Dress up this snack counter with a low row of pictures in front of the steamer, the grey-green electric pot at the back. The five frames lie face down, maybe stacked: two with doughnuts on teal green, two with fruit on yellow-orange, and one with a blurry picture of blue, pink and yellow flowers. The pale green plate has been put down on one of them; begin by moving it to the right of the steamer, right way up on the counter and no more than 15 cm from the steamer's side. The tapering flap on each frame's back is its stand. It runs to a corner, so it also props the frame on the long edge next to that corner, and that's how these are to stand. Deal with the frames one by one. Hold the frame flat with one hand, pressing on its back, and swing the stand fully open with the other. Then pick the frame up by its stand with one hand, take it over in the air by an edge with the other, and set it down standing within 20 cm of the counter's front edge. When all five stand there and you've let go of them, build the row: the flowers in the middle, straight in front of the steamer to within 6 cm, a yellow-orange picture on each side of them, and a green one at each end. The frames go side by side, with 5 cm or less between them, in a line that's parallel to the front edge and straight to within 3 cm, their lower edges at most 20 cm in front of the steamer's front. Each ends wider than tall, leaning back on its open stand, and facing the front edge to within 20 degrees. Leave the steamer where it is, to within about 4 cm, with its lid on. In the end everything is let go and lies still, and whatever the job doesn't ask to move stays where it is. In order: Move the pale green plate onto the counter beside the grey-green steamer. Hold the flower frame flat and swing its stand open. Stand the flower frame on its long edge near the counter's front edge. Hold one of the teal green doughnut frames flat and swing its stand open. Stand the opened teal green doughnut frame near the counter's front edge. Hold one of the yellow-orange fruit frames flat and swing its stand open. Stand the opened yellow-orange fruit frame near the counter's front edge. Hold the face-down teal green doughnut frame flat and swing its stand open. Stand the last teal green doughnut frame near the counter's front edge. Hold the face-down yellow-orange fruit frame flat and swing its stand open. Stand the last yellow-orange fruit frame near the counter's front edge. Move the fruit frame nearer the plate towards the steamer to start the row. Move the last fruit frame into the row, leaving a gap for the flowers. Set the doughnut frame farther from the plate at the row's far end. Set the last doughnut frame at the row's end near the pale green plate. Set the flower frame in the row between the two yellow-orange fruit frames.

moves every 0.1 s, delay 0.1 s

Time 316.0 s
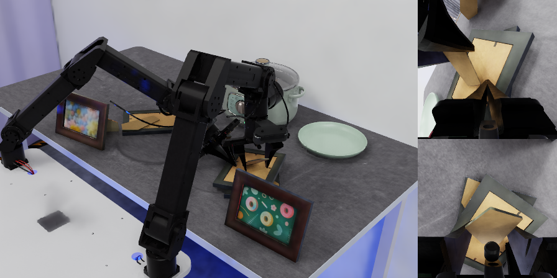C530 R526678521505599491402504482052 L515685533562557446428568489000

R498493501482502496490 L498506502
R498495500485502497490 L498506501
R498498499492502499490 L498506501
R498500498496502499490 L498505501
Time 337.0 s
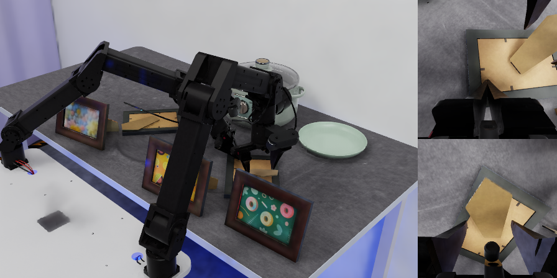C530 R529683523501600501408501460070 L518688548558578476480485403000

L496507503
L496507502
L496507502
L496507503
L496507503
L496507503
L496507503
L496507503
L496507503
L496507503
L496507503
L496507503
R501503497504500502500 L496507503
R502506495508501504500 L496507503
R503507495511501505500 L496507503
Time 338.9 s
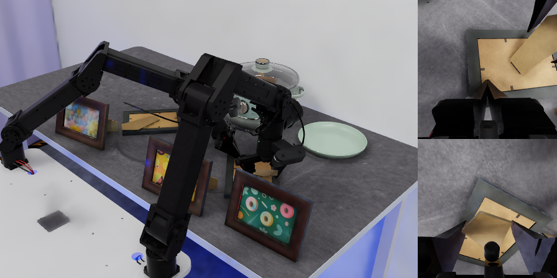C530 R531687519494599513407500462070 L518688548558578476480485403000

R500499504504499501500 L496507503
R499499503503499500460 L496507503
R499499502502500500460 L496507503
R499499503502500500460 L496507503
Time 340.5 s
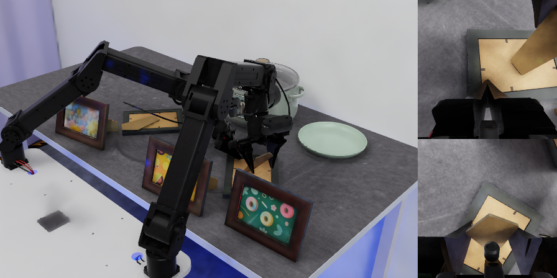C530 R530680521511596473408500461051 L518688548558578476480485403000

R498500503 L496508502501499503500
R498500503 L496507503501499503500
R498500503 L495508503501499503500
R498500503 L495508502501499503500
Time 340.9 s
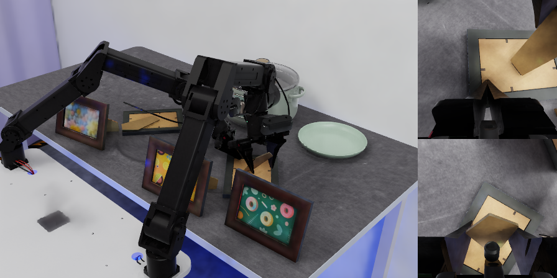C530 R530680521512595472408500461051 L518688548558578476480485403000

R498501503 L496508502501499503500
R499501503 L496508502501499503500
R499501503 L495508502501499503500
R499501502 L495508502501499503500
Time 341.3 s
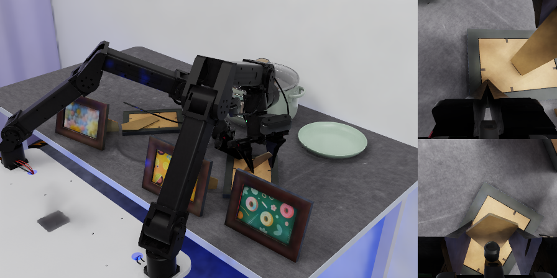C530 R530680521512595472408500461051 L518688548558578476480485403000

R499501502 L496508502501499503500
L496508502501499503500
L495508502501499503500
L495508502501499503500
L496508502501499503500
L496508502501499503500
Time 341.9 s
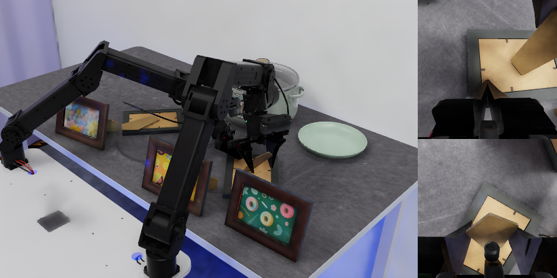C530 R530680521512595472408500461051 L518688548558578476480485403000

L495508502501499503500
L495508502501499503500
L496508502501499503500
L490496504501498503500
L484484507500498504500
R501494500 L467474511497495506500
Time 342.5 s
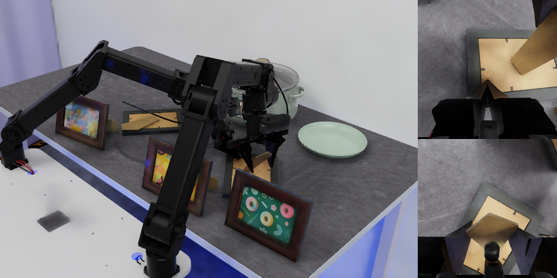C530 R529680522512595473408500460051 L517688548557579477481486403000

R504486496 L456462513493492506500
R504475494498496497490 L452453517490489504514
R502467492497489496490 L453449517488487502507
R497469496498479494490 L450454517487486503515
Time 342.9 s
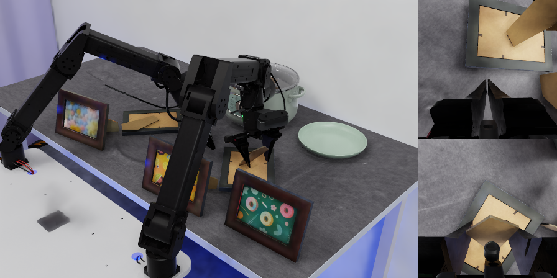C530 R527677526512597479409502458051 L497681554547585477494477403006

R496475500499473492490 L448458516487486504510
R495483502499470490460 L448458516487486505521
R496487503500469490460 L448457516487486505515
R497488504500469490460 L447457514487485505522
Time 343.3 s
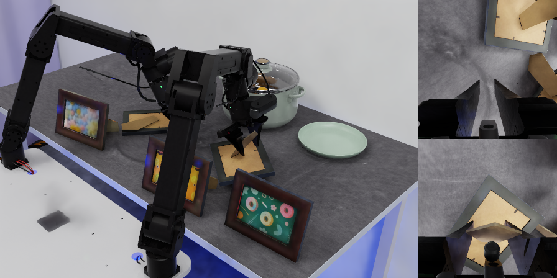C530 R521671531525596490429511430049 L476671561541587472516463408027

R499488505500469490490 L446457513487485505515
R499488506501470489490 L447456512488486506522
R500487506502470488490 L447455513488486506515
R500487507502470488490 L447456511488487506512
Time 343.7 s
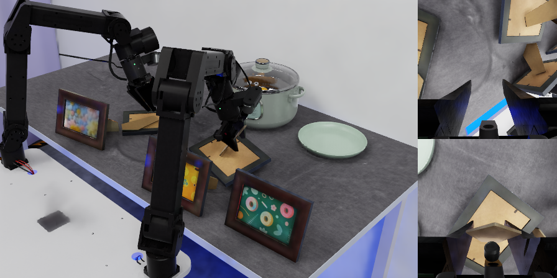C530 R515669536532594508463520409049 L454659567536587467538454420054

R500487509502470488490 L449455510488487506505
R498488510503470488490 L460462506491490504500
R497488511504470489490 L470469504494493502500
R497487512504470489490 L485478501497497498500
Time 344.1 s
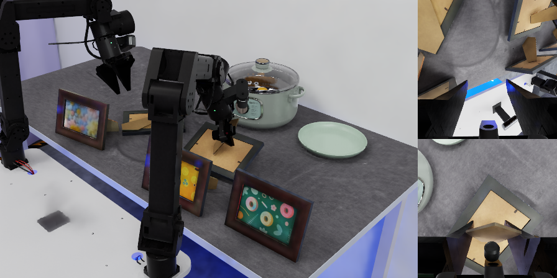C530 R510668541534590527504527404049 L436648572530586460557450435062

R498487512504470489490 L496484499500500496500
R497487512504470489490 L502487499502501494500
R497487513505470489490 L503488500502500494500
R495487514505470489490 L503489500502500494500
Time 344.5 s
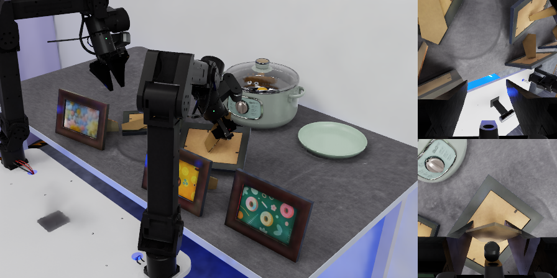C530 R505666547527585545543531415049 L433646572529586458559449437062

R495486514506470489490 L503489499502500494500
R493485514506470489490 L503491500502500495500
R491483513507471489490 L503495501501500497500
R488481513507471488490 L502497501
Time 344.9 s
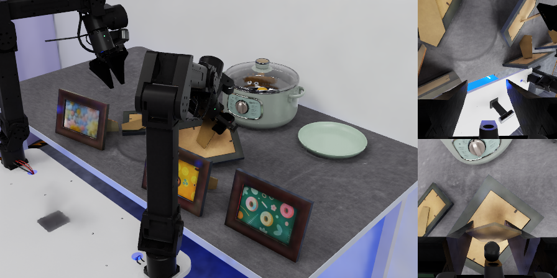C530 R498664552513580558575530442049 L434644572533585459556448436062

R485480513508471487490
R481479513508471487490
R479476513509471486490
R477473512510472486490
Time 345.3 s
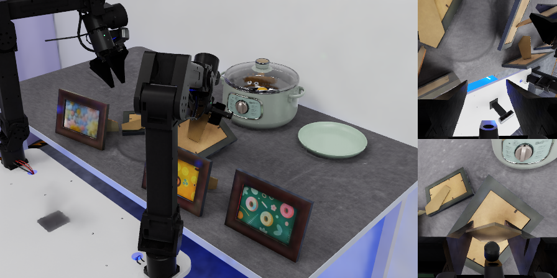C530 R489660557497575566594523477049 L434643572533585459556447436062

R475471513511472486490
R474470512511472485490
R472471511511472485490
R472475508511473486490
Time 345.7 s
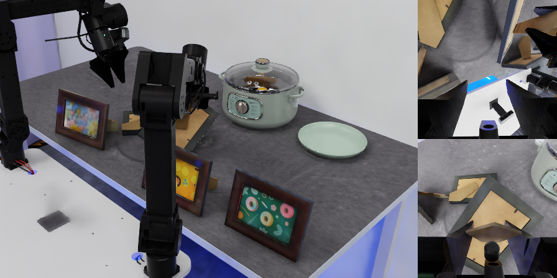C530 R475653562482569570598509516049 L434643572533585459556447436062

R472478505512473486490
R473480501514474486490
R473481499515474487490
R474483495517474488490
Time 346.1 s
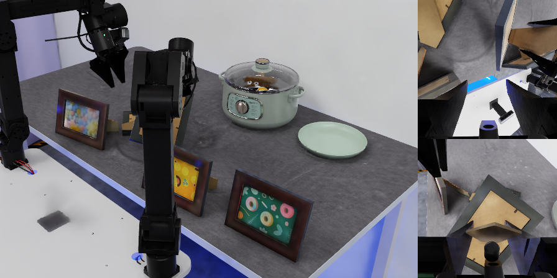C530 R462648563466564569586491550049 L434643572533585459556447436062

R474486492519474488490
R474489487520475489490
R474490485521475490490
R475492483523475491490
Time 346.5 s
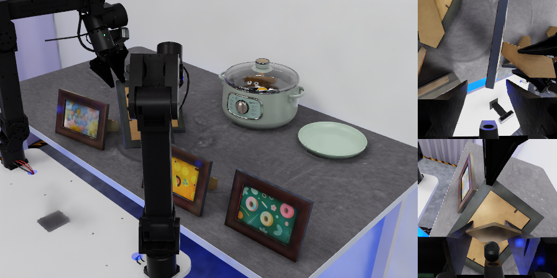C530 R449647558450556566562470572049 L434643572533585459556447436062

R475493481524476492490
R475494480524476492490
R475493481524476492490
R476493481524477493490
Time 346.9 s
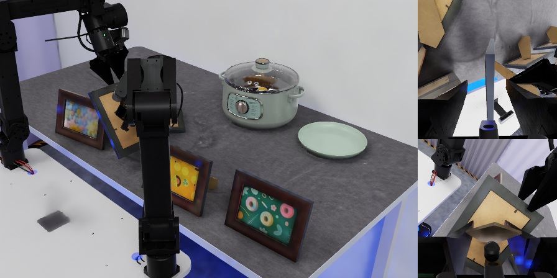C530 R436649550434546559534447578049 L434643572533585459556447436062

R476494481523477493490
R482493486520482494490
R488493490516486496490
R498493497510494498490
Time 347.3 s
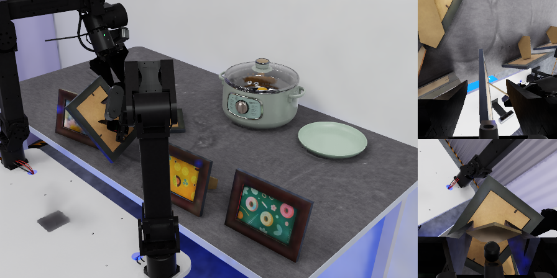C530 R426650543422539549508429570049 L434643572533585459556447436062

R503493501506498499490
R506493503504501499490
R507493503503501500490
R507493503503501500490
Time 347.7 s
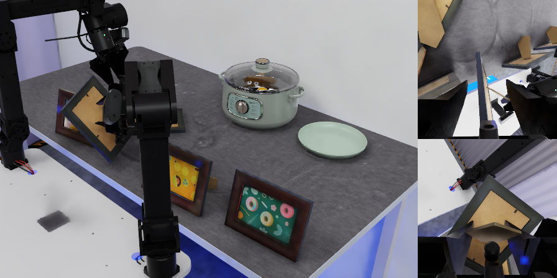C530 R424650542420538547504426567049 L434643572533585459556447436062

R507493504503502500490
R505494503
R503496502
R502498502
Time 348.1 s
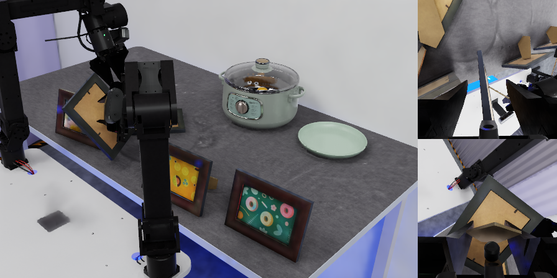C530 R426648542421537548505425566049 L434643572533585459556447436062

R502499501
hold
hold
hold
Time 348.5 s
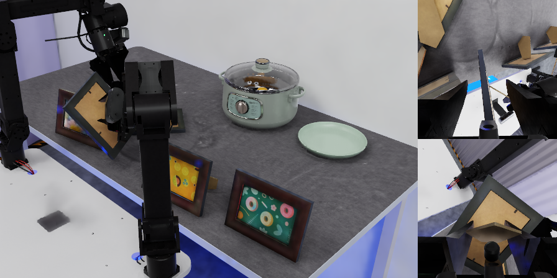C530 R426648542421537549505424565049 L434643572533585459556447436062

hold
L497506497499499506500
L495512494498498511500
L492521488497497513495
L491526482498497513495
L493521485499498508486
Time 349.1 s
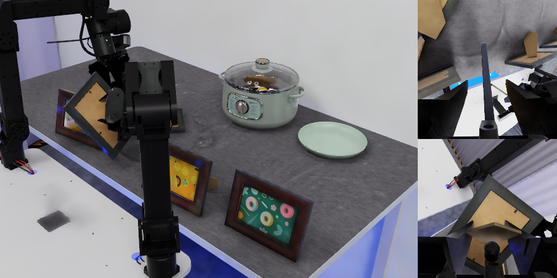C530 R426648542421537549505424565049 L432648568525587457562451439059

L496515489501498503488
L498508495501498501460
L499504499501499501460
L499503501501500501466
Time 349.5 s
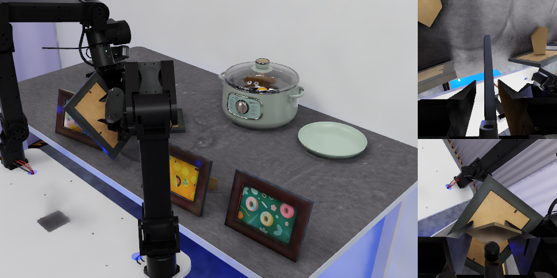C530 R426648542421537549505424565049 L431652564522587456565453440025

L498503500501500502485
L497504501502500502486
L497503501502500502486
L497503502502500502486
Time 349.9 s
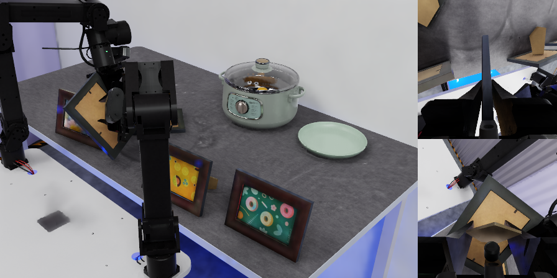C530 R426648542421537549505425565049 L432652564523587456565452441015

L497503502
L498502503
L498502503
L498502503
L498502503
L499502502
L499502502
L498502503
L498502503
L499502502
L499502502
L499502502
L499501502
L499501502
L498501501
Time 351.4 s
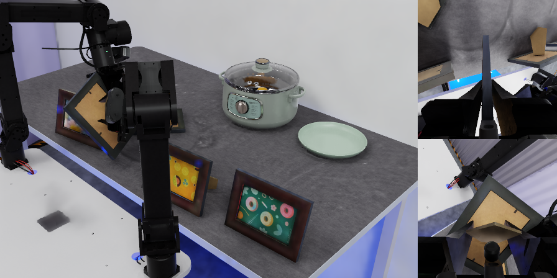C530 R426648542421537549505425565049 L432652564523587457565453440015

L498502501
L499502500
R500500500500499500532 L499501501
R499499500500499500532 L499501501
R499500500500499500527
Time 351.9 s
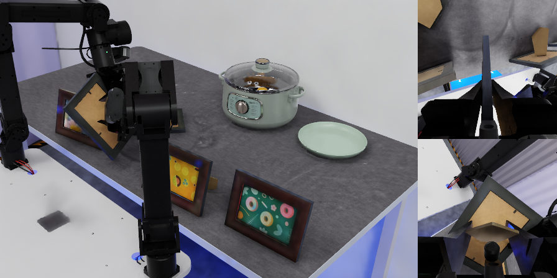C530 R426648542421537549505424565063 L431654565520589460566457438015

R500503500499500499507 L505493490493499496490
R500504499 L507492489492499495490
R500504499 L507492489492499495490
R500504500 L506493490493499496490
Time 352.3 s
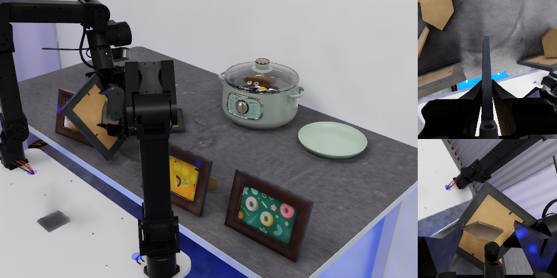C530 R426647542420536548505424564080 L430655567518591463566461436014

R512499496 L512492500497494494490
R523494491 L517491512500489493490
R532485507503501502500 L525486529505481489490
R533479524507499504500 L530483543510475487490
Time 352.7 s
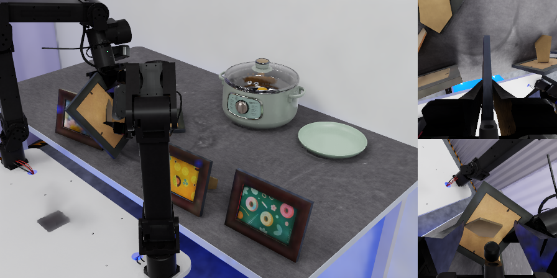C530 R432644542421535551505422563080 L433653569525590464569457442014

R532480540510498504500 L530480554514472485490
R528482546512497504500 L529479559516472485490
R518490533508498503500 L523480566519474486490
R510496517504499502500 L520481570522476487490
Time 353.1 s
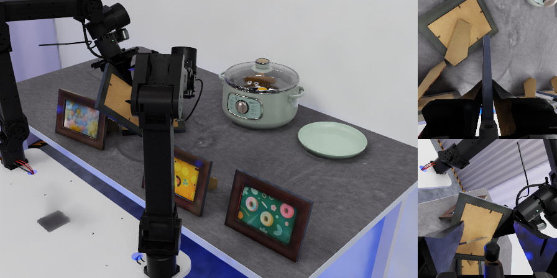C530 R444636557420525555509414551080 L441649588544589492580457458014

R490506483495499500500 L514483574526478489490
R476514458487500498500 L511485575528480491490
R471521445483500497500 L503485574530481494490
R476527445482501496500 L498483574531481496490
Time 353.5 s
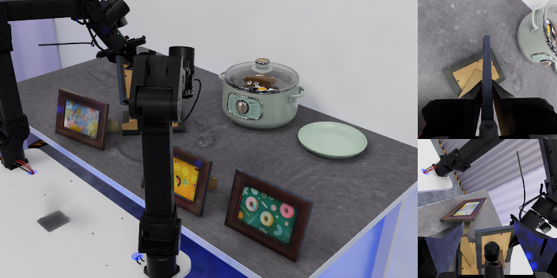C530 R440635550420527553507416553080 L444646612548582530586462467014

R486527457485502496500 L487480569529479498490
R490523467488502497500 L478479564528476499490
R496516482492501498500 L464483553524473502490
R498511492494501499500 L454487546520471504490
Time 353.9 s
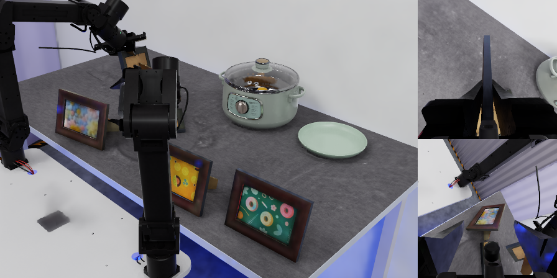C530 R435641536422537550504423563080 L437644634533569565594474480014

R499508497496501500500 L442495531513469506490
R499507497496500500500 L435499519509468507490
R499506497497500500500 L432505503503469509490
R499506497497500500500 L432509494499470509490
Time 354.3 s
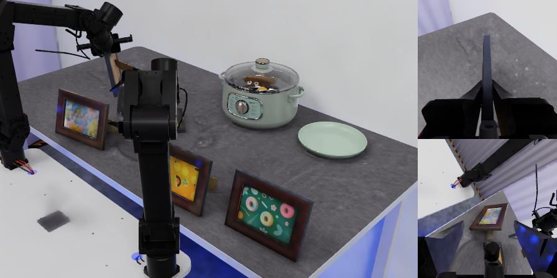C530 R434642535422538550504424565080 L415647643499563578599488511014

R499504498 L432508483498472511490
R500503498 L432504477499473512490
R500502499 L432500473500474515490
L432498471501475516490
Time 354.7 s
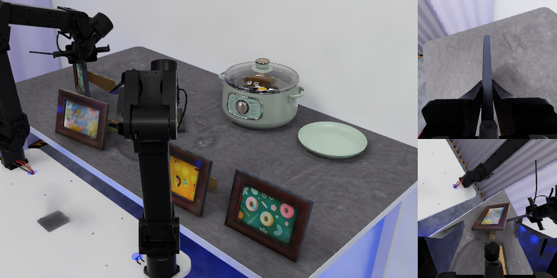C530 R434643535422539549504425566080 L391653636465566567591507541014

L439502473503479516490
L446506475504482516490
L468510488505488510490
L485511498506494506490
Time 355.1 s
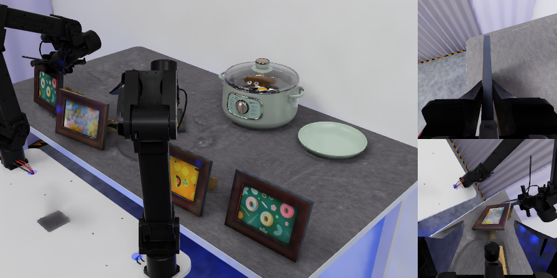C530 R434643535422539549504425566080 L370657625439559553576524560014

L496510505507497502490
L498509506507498502490
L499503506506499501490
L500501504504499500490
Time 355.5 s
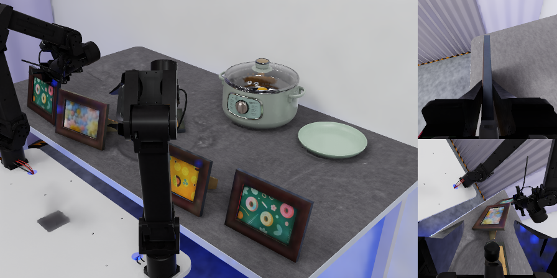C530 R434643535422539549504425566080 L368662624436555553574525563014

L500499503
L500499503
L501499503
L500499503
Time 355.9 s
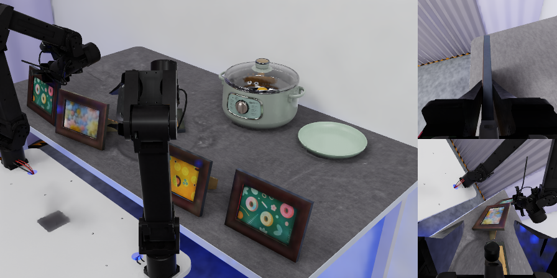C530 R434643535422539549504425567080 L368662625435554554573525563014

L500499502
hold
hold
hold
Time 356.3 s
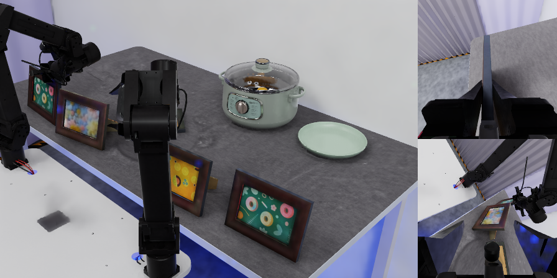C530 R434643535422539549504425567080 L368662625436554554573523564014

hold
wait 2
R503499513495503501483 L500499500500500500540
R507498525490507502483 L500499500500500501540
R514498544484512504474 L506489497499500500540
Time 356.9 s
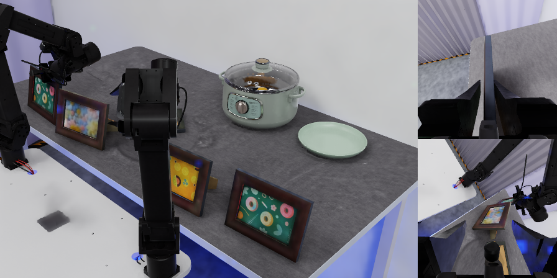C530 R435643537423540549506428569069 L368662625435554554573523564030

R519499555480516505482 L512480493499500500521
R524505561477519506474 L527477487495508499508
R526509561475520507482 L537480483492516499500
R528516559475521508473 L545489482489523497500
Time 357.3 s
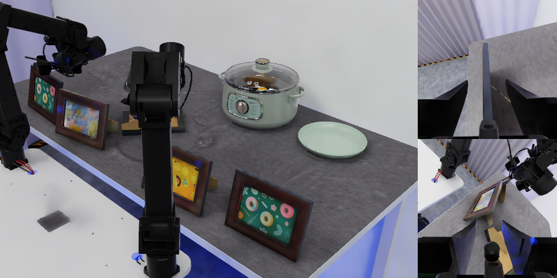C530 R442644558430548552525448582036 L375654624439554558577522560062

R529521557475522508482 L546499483487527497500
R531528552475522508477 L547509484486529497500
R532531550476522508486 L549513486487530496500
R534537544476523508500 L550518486487530496500
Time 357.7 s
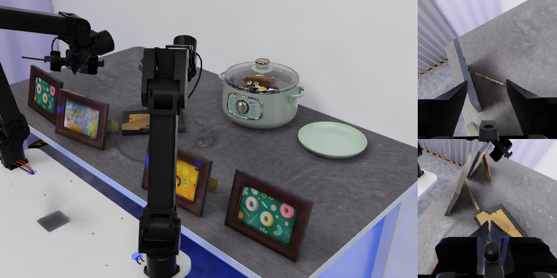C530 R453652580439558554552477583002 L392653618463564567593525528062

R534541540477523508500 L551521485487530496500
R534544533478523508500 L551524485488530496500
R534546528479523508500 L552525485488531496500
R527539519483519506500 L553526485488531495505
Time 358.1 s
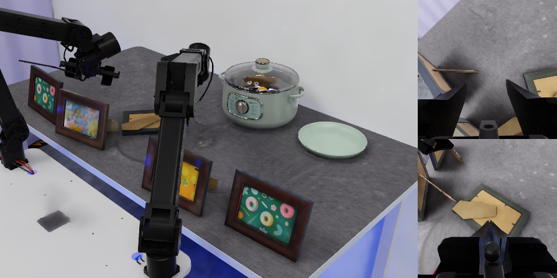C530 R465667595448568553575505566000 L409660612490574566597522490062

R521531512487514504500 L553526484488532495505
R511516506493507502500 L553526484489532495505
R505506503498503501500 L554526484489532495500
R502502501 L553525484489531495500
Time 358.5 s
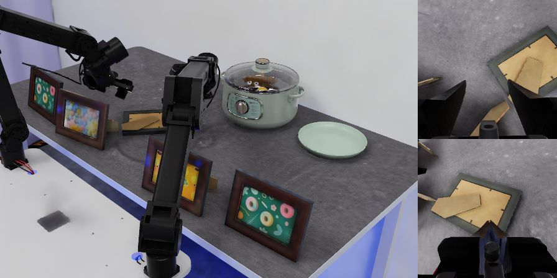C530 R471677599453573550583518552000 L427670607515582554588514454068

R502501502 L551523483489530495500
R502499503 L542517486492525495500
R502499503 L533512488494520495500
R502500502 L520506492496512496500
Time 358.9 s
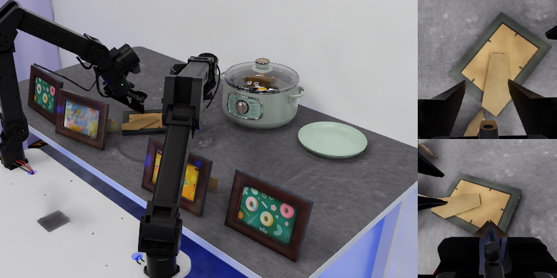C530 R472677599453573550584518552000 L442678603533587537569505428068

R501502500 L512501495497507497500
L507499496498504498500
L505500497499503498500
L504501497499502499500
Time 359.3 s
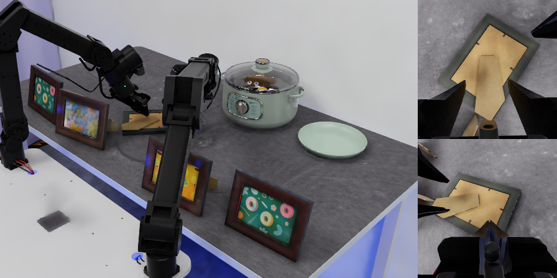C530 R472677599453573551584518551000 L445679601537587533564502423068

L504500497
L503500497
L502500498
hold
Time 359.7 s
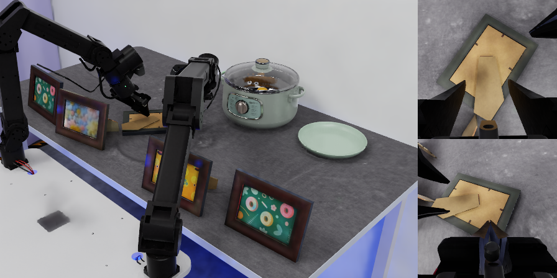C530 R472677599453573551584518551000 L445679601537587532564501423068

hold
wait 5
R498510500 L501510500
R497521499 L502519500
R497524500 L501523499499500499500
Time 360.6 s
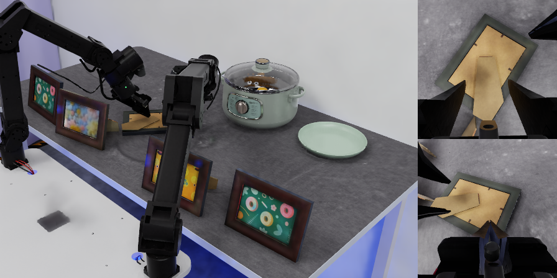C530 R472679599453573551584518551000 L446681601538587532563501423068

R497520501 L501520499
R498515502 L501516500
R498516501 L501514500
R498511501 L500509500500500500460
